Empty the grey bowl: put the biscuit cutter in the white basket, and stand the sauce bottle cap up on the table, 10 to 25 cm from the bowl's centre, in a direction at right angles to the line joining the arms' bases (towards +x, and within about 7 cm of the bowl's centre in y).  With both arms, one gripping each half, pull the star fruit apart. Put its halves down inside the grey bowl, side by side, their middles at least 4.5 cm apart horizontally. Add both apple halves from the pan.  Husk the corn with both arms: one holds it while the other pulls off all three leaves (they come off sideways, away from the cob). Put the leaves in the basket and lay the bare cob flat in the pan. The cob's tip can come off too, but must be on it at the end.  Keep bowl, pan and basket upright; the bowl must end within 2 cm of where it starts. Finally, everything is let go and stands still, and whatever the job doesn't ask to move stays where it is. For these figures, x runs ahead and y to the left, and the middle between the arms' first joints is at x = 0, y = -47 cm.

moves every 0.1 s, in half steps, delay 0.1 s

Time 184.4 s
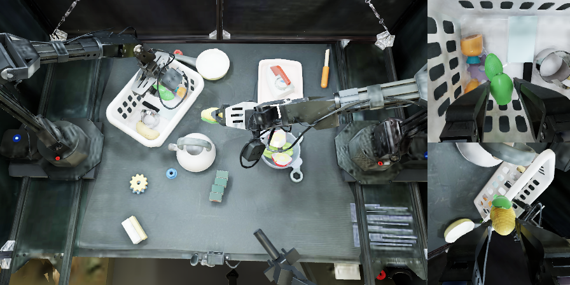C571 R502687335434568531425441470030 L453720369516598491451500413030

L491518494
L490516492
L493514493
L493514493
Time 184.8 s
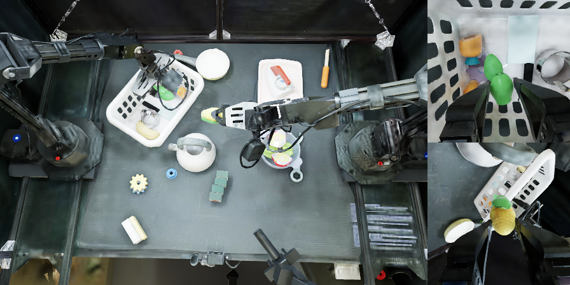C571 R502687335434568531425441470030 L453721369516598491451500413030

L493512493
L493510493
L496506498499502503514
L498502497498500501513
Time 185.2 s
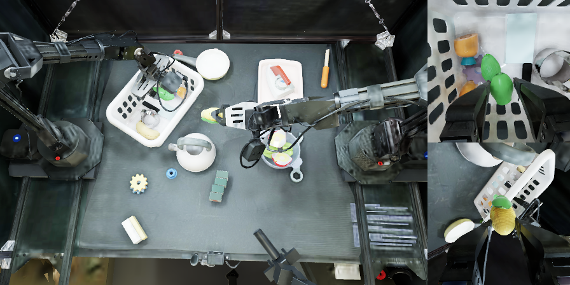C571 R502687335434568531425441470030 L452722369515598490451499413030

L499500498500500500511
hold
hold
hold
